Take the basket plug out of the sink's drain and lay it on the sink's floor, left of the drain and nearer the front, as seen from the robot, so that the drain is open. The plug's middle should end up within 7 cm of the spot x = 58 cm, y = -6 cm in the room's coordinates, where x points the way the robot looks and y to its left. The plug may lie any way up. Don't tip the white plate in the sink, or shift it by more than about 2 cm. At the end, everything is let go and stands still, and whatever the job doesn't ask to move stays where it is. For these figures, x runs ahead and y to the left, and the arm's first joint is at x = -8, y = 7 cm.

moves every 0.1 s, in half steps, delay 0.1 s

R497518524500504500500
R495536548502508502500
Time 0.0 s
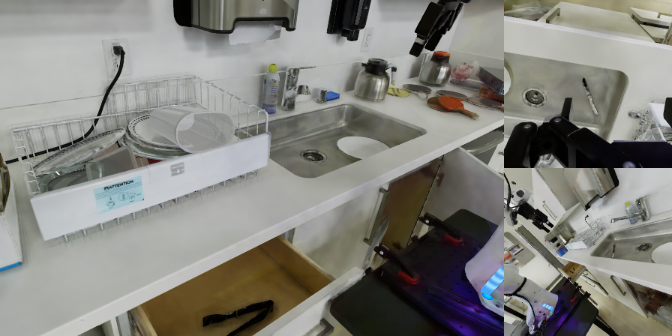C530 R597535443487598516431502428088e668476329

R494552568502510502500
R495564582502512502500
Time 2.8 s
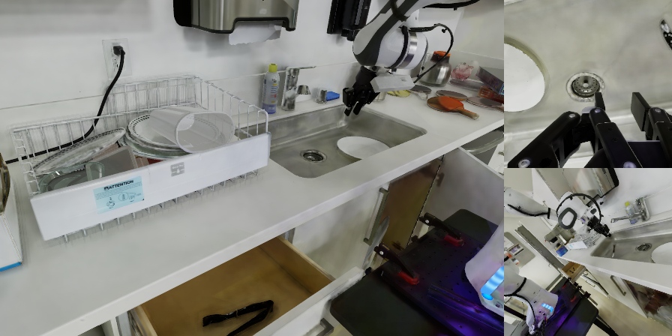C530 R590597513489595528408501461033e618471402

R485568591504508502500
R483570591506510504500
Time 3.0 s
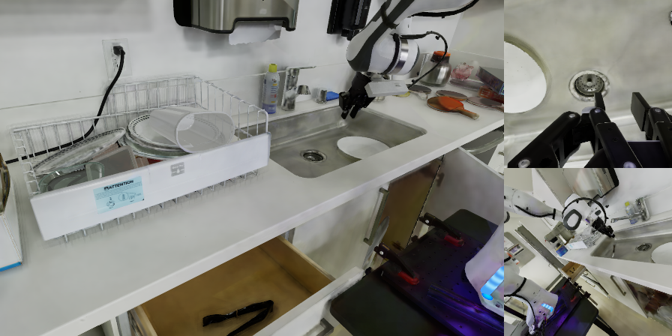C530 R589602518489595529407501463033e615475407

R483570591506510504500
R481574589506508504500
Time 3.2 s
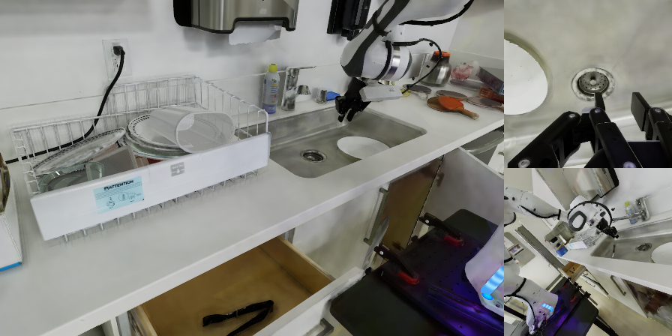C530 R588607523490595530406500466033e613480412

R481574589504506504500
R481572587504506504500
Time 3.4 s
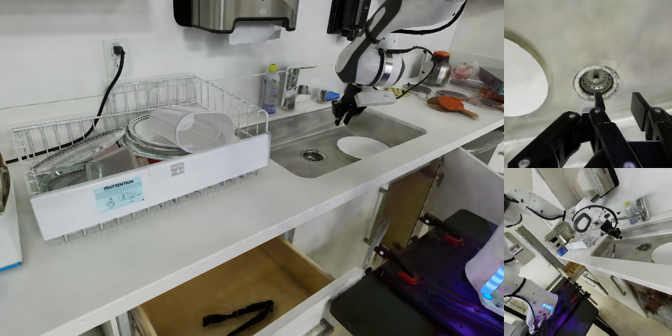C530 R588612528490595530405500468033e611485417

R481572587504504502500
R481574587504504502500
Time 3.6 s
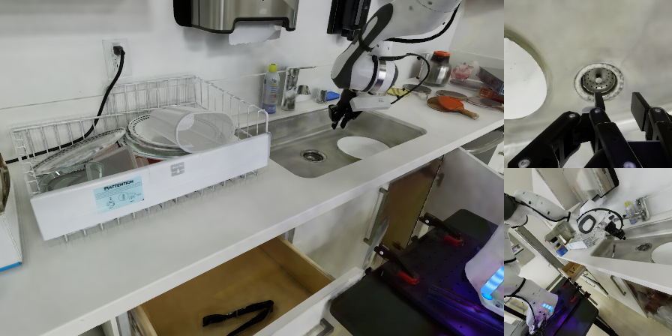C530 R587618533490595530405500469033e609490421

R481568579504502504500
R479570577
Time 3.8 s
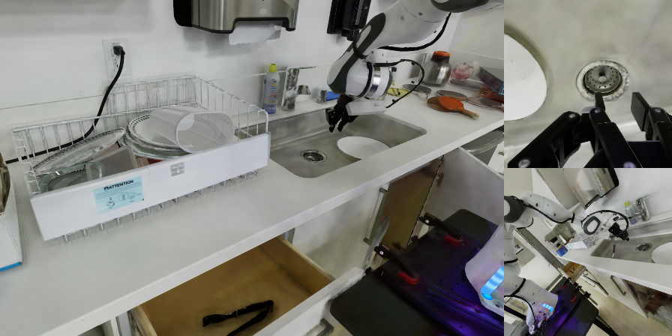C530 R586623537491595531405501469033e608496426

R478574575
R480562567
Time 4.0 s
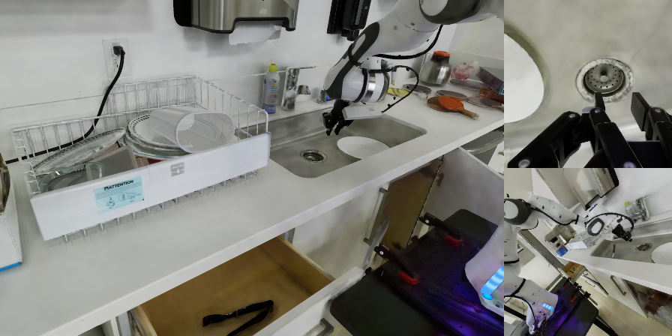C530 R585628541491595531405501469033e607501429

R480564565
R480562559
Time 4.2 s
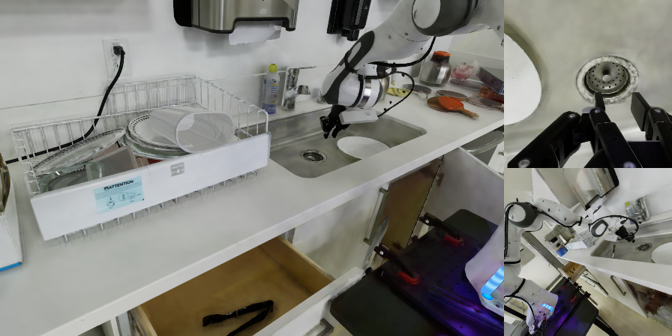C530 R585633545491594532405501469033e607507432

R479558555
R483542543
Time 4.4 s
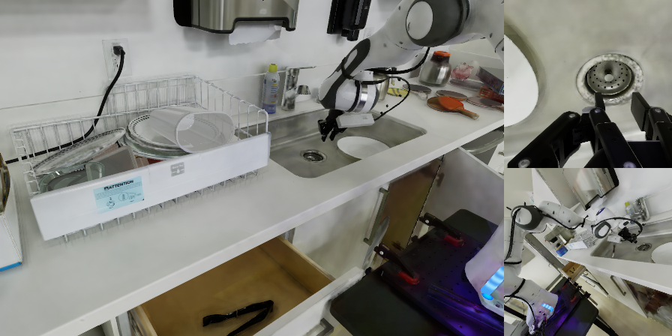C530 R584638548491594532405501469033e607512434

R484536537
R484530531
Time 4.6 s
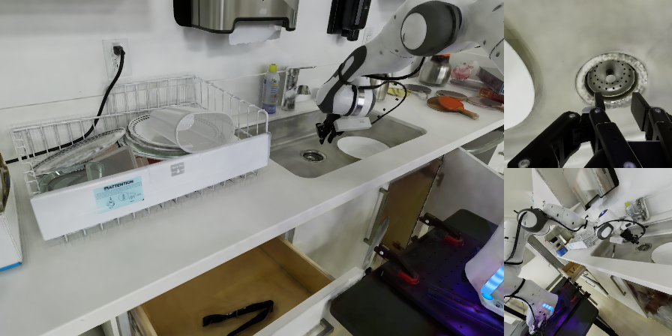C530 R583642551491594533405501469033e606517436

R486526529
R487522525
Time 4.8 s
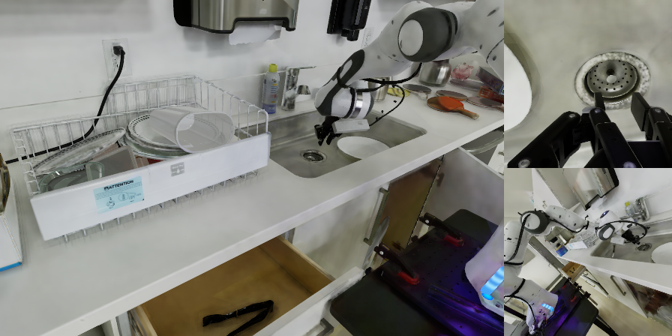C530 R582644552490594533405501469033e606520437

R489520523
R489518521
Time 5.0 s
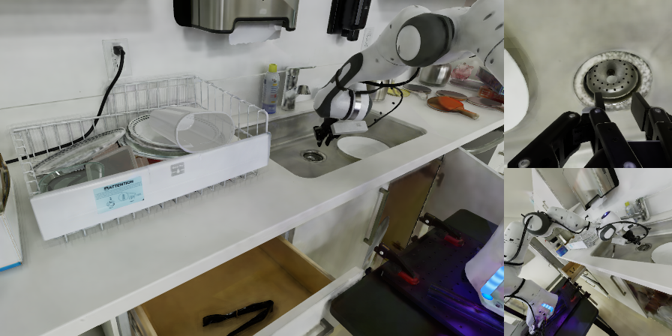C530 R582646553490594533405501469033e606522438

R489518519
R489516519
